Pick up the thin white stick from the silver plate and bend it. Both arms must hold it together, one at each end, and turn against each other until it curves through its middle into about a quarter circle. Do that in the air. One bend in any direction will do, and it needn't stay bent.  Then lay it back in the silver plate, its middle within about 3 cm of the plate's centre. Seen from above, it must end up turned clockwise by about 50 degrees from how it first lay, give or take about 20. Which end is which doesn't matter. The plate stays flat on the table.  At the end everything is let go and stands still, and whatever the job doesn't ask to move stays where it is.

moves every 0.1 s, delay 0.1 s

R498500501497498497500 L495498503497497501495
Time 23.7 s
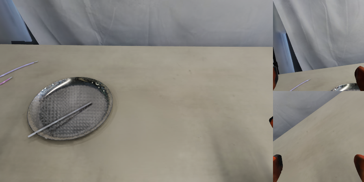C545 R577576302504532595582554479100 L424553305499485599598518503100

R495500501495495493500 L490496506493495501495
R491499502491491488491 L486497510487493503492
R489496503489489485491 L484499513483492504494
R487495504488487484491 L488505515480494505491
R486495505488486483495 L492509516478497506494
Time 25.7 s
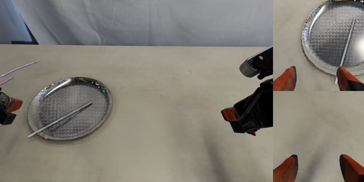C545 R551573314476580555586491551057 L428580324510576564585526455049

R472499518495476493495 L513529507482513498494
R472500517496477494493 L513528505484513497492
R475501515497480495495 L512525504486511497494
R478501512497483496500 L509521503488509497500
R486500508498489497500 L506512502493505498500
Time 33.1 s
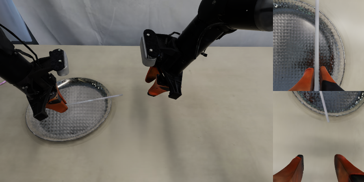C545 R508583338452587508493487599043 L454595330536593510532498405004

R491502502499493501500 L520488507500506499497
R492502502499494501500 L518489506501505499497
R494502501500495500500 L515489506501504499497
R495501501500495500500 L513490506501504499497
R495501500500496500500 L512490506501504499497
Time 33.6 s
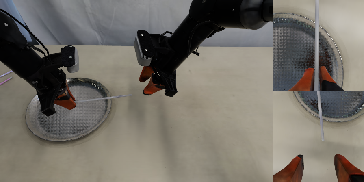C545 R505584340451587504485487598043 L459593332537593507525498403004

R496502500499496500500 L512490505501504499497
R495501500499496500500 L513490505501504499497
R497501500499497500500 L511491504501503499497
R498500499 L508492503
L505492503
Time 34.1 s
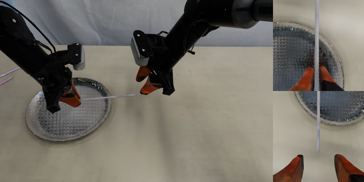C545 R503584341451587502480487597043 L462592332537593506521498402004

L504492503
L504493503
L504493503
L504494503
L503496502
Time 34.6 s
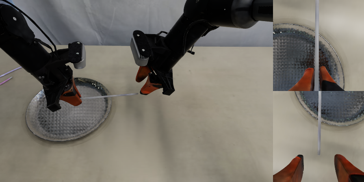C545 R503584340451587501480487597043 L463591333538592506520498402004

L502498500
hold
hold
hold
R496504500500500500477
R492508499500500500477
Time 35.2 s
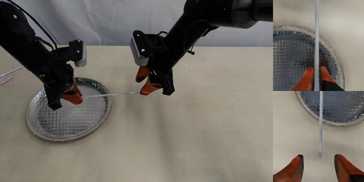C545 R503585340451587501479488597037 L464590333538592506520498402004

R488514500500501500490
R486516501
R488517502
R493513502
R495511503
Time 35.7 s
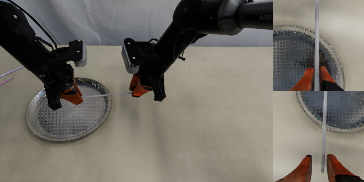C545 R498589339451587499477488597021 L464590333538592506520498402004

R496511503
R496512502
R496511502
R496511502
R496511502
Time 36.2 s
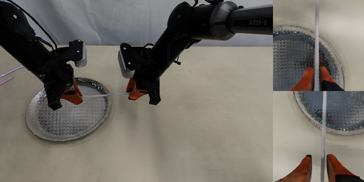C545 R496592339451587499478488597021 L464590333538592506520498402004

R498510502
R499507502
R501505502
R501505501501502500480
R501504501501502500480
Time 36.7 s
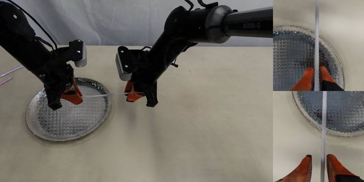C545 R495594339451587499478488597014 L464590333538592506520498402004

R501504501501502500493
R502503501
R502501501
hold
R502500501
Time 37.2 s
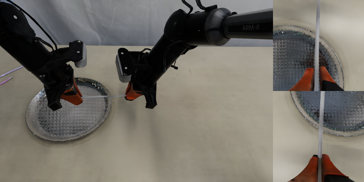C545 R495595339450587500480488597004 L464591333538592506520498402004

hold
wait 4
R501500500499504502497 L499499501501495498497
R501500499498509504497 L500499501501490496497
R500500499497515506497 L500500501502484493497
R499499500497519508497 L500499502503480492497
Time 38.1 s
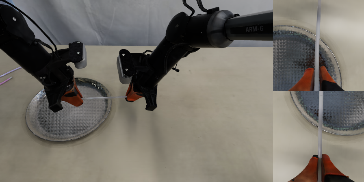C545 R495595338449586502485488598004 L464591332540592507524497403004

R498499500497522509497 L500498504504478491497
R497498500496523510497 L499498505505477491497
R496499499496523510497 L499497505505477491497
R495499499496522510497 L498497506505477491497
R495499498496522510497 L499497506505477492497
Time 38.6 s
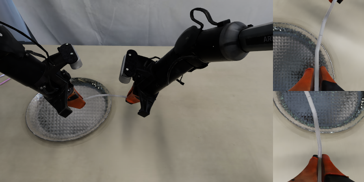C545 R495595338443580515514491599004 L465591331546586522549495413004

R496499498495522510497 L499497507506476492497
R495499498495523510497 L499497507506476492497
R495499498495523510497 L499496508506476492497
R495499498495521509497 L498496509506478493497
R495498498495519509497 L497496509505480493497
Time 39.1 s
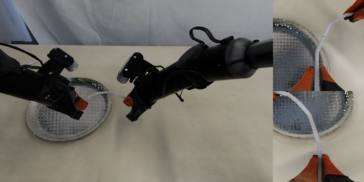C545 R494596337441575530542497591004 L467592330546580538571492431004

R495498498496512506497 L496496509504486496497
R496498498498507504497 L495496508504491498497
R497497499499503503497 L494497507503494500497
R497497499499502502497 L494497506503496500497
R497497499 L494498506502496500497
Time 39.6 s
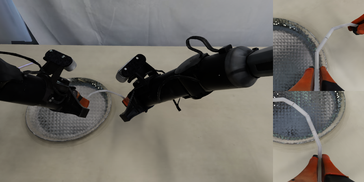C545 R493596337441573536554502584004 L468591331545577546579490439004

R498498499 L494498506503497501497
R498498499 L494498505502497501497
R498498499 L495499505502497501497
R499498499 L496499504
R499499500 L496500504
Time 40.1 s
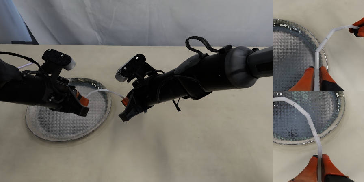C545 R493596337441572536555502584004 L467591332544576547580490441004

L496500503
L497501502
L497501502
L497500502
L498501501
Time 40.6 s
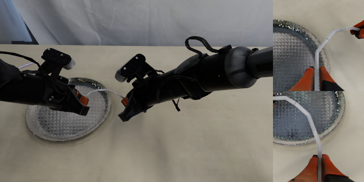C545 R493596337441572536555502584004 L467590332544576548581491441004

L498501501
R501499502500495499497 L497500501499505502497
R502499502501490497497 L497501501498510504497
R504500503502484494497 L496501500497516507497
R505502502502480492497 L497503498496521509497
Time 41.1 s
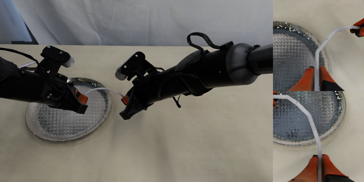C545 R493594338440572534550501587004 L467589333545576546578492438004

R505504501502478490497 L497506497495523510497
R505505500502477489497 L498506496495525510497
R505505500502477489497 L498506495494525510497
R504506499502477490497 L499505494494526510497
R504506499502476490497 L500505492494526510497
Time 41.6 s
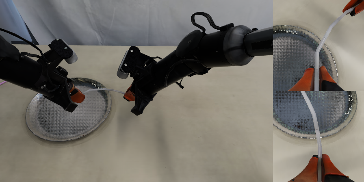C545 R494593339441578521524492597004 L465589334546583532560498420004

R504506499502475489497 L501505491493527510497
R504505499502475489497 L501505490493527510497
R503505499503475489497 L502505489492528510497
R503505499503477490497 L502505487492526509497
R503505499503479491497 L503505486491524508497
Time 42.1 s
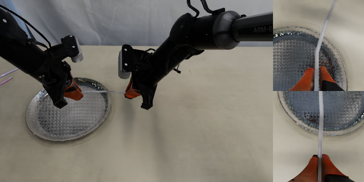C545 R494593340446584507493488599004 L463589336541590517534502406004

R503506499502485493497 L504505485492517505525
R503506499501490495497 L505505484492512503525
R502506499501494497497 L505505484493508502516
R501506499501496498497 L507503485494507501500
R500505500501497498497 L507503485494507500500
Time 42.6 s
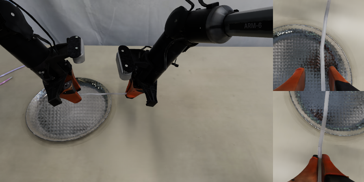C545 R495593340451587501480487597004 L462590337537592511523503403027

R500505500501497499497 L507503486494506500500
R499504500500497499497 L507502487494506500500
R499502500 L502494489496504500500
L497486493498503500500
R486500502499502499497 L489477494501499498500
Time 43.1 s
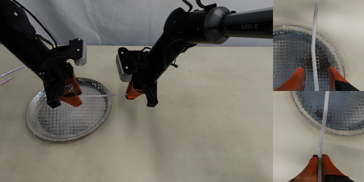C545 R495595340452587500477487597004 L463590333537593504518497402027

R473500504498505498497 L482468494505497497500
R463503506495509497497 L478469494507494496500
R458507505494511497497 L479474492508493495500
R458509506493512497497 L481479490507493495500
R463517506493514496497 L480483489507493494500
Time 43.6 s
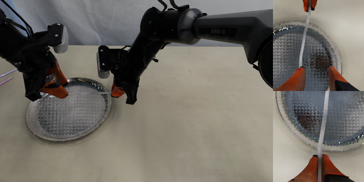C545 R483596343454589501484491598004 L456579331540591512523503403027

R466524505492515495497 L479485489508493494500
R471526504492514495497 L480487489507493495500
R480520502494510497497 L487491492506495496500
R489518501497507498497 L493494495503497497500
R493517501499504499497 L498497498
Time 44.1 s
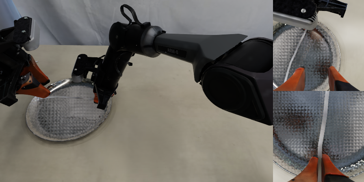C545 R471606345460592499500501600004 L449574327544587522530509405027

R494517501499503500497 L499498499
R493515503500503501497 L499498499
R493511504501503501497 L499498499
R493508503501503501497
R493506503501503502497
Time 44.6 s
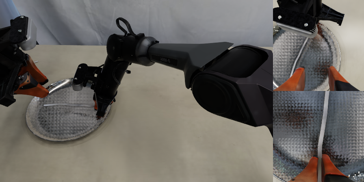C545 R470613344463593498502503600004 L449574327545586523531510405027

R493506503501502502497
R494507503
R494507502
R494503502
R494501502
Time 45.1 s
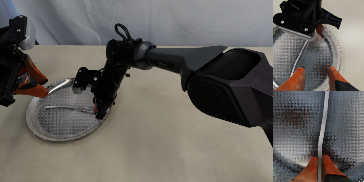C545 R470616345463593498503503600004 L449574327545586524532510406027

R494501501
R494500501
R495501501
R495501500
R495501500
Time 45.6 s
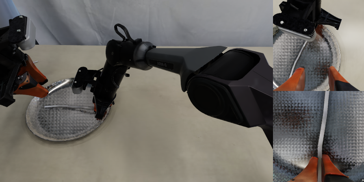C545 R469616345462593499503503600004 L449574327545586524532510406027

R497501500
hold
hold
hold
R500501499500501499517
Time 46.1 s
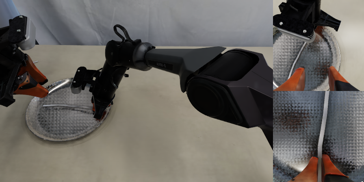C545 R468616345461592500504502600004 L449574327545586524532510406027

R500500499500501499517
R501501500500501499512
R503501501
R503501502
R503501502
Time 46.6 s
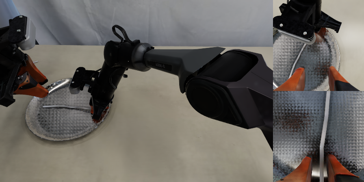C545 R468616345461592499505503600020 L449574327545586524532510406027

R502501501
R503491501
R503481501
R507466500
R510451500
R515442500
R520441501
